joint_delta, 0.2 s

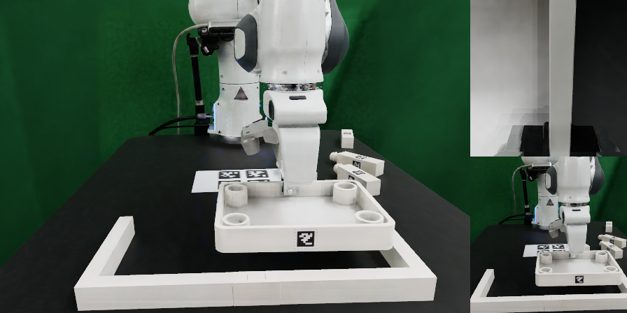R joints -6 27 7 -133 -11 161 -30, 513 23 69, 0 0 -100, -100 9 0, 6. Camera 1021 -97 274, -95 7 -29, 9 100 -2

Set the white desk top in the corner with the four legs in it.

R506523494510495513505494
